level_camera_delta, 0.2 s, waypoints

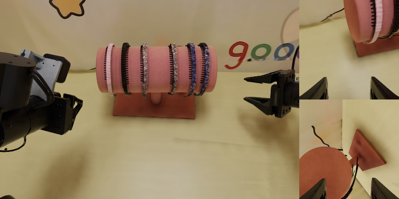R 244 472 377, -69 46 56, 6 80 -60, 49. L -182 394 288, 20 66 72, 96 0 -27, 48. Camera 591, -2 80 59, 100 3 0

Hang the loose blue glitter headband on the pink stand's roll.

R497491503502497500501 L500494503501500500502
